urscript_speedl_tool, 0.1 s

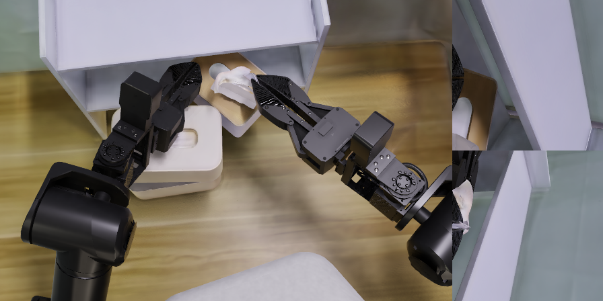R 48 780 319, -71 14 69, 70 1 71, 3. L -54 861 377, 42 41 81, 89 1 -46, 0. Camera 1124, 0 96 26, 100 0 0

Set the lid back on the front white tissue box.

speedl(in_tool([0.025, -0.005, -0.011, 0.00, -0.02, 0.02]), a=5) # right
rq_move(255) # right
speedl(in_tool([0.000, 0.000, 0.000, 0.00, 0.00, 0.00]), a=5) # left
rq_move(255) # left
